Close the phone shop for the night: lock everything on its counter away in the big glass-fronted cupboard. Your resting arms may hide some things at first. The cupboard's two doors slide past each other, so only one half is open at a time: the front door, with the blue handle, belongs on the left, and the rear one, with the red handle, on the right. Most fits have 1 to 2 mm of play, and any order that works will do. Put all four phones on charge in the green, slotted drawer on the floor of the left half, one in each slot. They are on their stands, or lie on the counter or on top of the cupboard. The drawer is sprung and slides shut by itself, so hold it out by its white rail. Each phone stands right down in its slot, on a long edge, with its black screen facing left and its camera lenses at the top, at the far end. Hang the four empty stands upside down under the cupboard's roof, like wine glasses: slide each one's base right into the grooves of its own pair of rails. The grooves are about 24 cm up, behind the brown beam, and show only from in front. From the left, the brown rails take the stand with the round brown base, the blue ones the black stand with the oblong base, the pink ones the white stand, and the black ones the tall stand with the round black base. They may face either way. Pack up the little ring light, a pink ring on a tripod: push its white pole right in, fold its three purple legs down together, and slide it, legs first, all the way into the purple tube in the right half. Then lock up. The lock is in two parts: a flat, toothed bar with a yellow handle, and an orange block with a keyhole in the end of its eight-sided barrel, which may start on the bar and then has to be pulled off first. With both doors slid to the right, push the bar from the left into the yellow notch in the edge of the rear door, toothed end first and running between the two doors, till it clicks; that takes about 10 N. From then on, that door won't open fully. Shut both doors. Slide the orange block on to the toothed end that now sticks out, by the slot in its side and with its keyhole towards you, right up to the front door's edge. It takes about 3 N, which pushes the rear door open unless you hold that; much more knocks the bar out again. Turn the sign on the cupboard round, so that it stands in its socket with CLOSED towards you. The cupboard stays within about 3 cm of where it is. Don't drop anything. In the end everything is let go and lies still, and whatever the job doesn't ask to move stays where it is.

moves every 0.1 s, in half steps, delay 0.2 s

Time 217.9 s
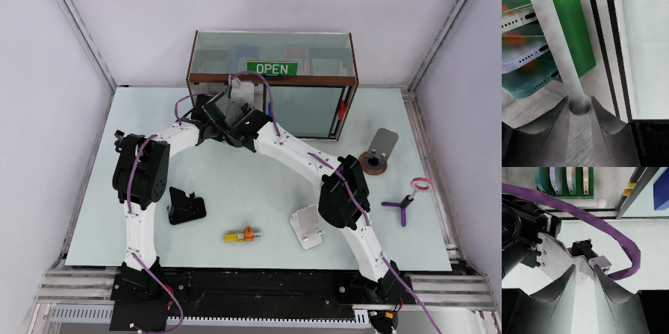C559 R488693402503559580600500495016 L465725430532573560473568431019

L497496516510492505490
L497496509507496502490
L498496507
L497496503
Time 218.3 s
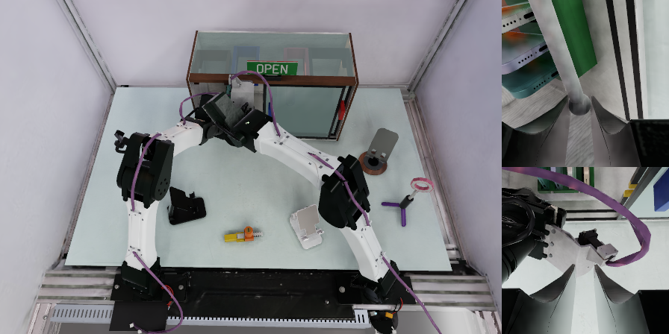C559 R488693403503559581600501495016 L465725433527572564474569433019

L497498503
L497498503
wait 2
R516502503497500505540
R532500509496498508540
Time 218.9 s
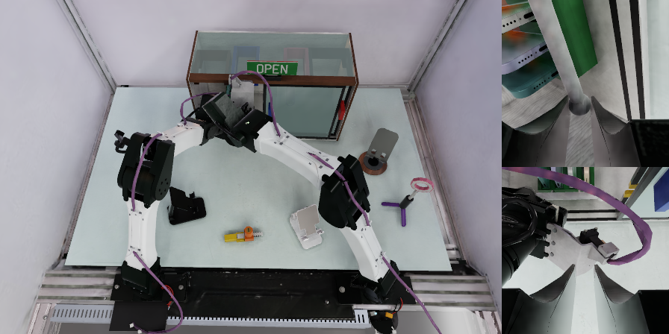C559 R488693403503559581600501495016 L465725433526572565474570433019

R567506506494500506540 L503498501502500499521
R592490500492502509533 L503498501502500499521
R608466496497502511527 L502498499502500499520
R617458493499502511514 L498512488494502500500
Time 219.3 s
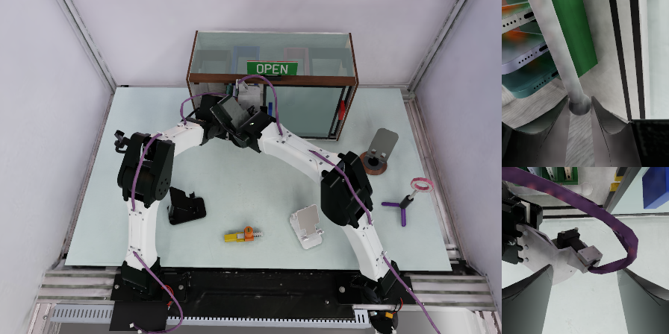C559 R495701404507563577600498492066 L465724434526570566474571435028

R636472491500506508500 L492504467488502502500
R654488491501508502500 L483498447484504503500
R654492483504508505500 L477468434489494497500
R642482479509504510500 L470442425493484492500
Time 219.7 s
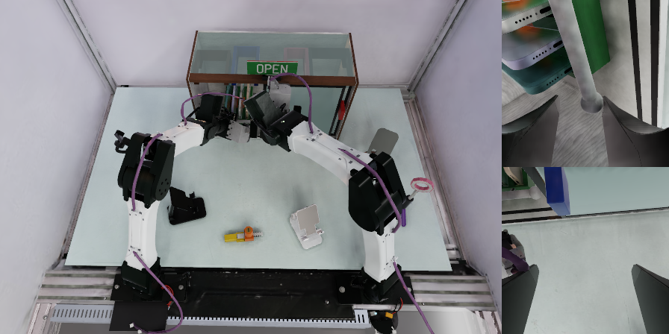C559 R516700404511565575599500486086 L465723435525569568474573436039

R636472472516504512500 L485416427501470477494
R634468473523504512500 L502406426507458462494
R634474466526506509500 L523420419507450448500
R631480463527506506500 L545432410506448437500
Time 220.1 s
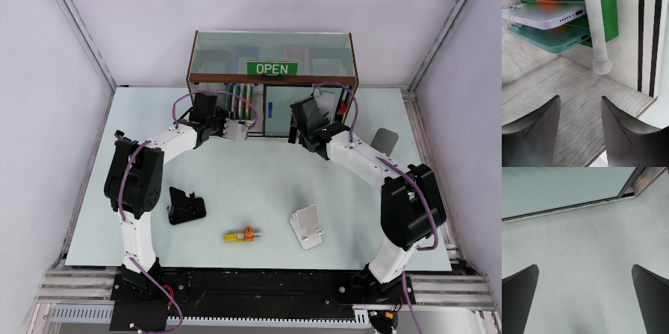C559 R544703399519565573597498476086 L462711428525564573484577438036

R625484459530508501500 L552444404503450428500
R620484456531508499500 L544450407501450424500
R609478461534510496500 L535452410500450418500
R601472468536512493500 L531454413499452416500
